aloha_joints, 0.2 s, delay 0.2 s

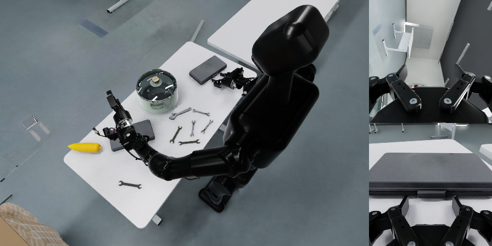R joints 15 -28 31 60 -110 -27 -20, 453 -376 11, 90 -13 -41, -14 -99 1, 76. L joints -49 21 -34 -37 17 -22 -28, 633 261 287, 92 -36 12, -5 18 98, 87. Camera -53 507 1113, 34 -37 -86, -75 -66 -1
[-0.857, 0.374, -0.586, -0.638, 0.301, -0.386, -0.485, 1.00, 0.255, -0.488, 0.544, 1.046, -1.922, -0.463, -0.341, 0.87]

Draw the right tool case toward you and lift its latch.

[-0.857, 0.374, -0.586, -0.638, 0.301, -0.386, -0.485, 1.00, 0.294, -0.467, 0.549, 0.995, -1.906, -0.441, -0.313, 0.82]
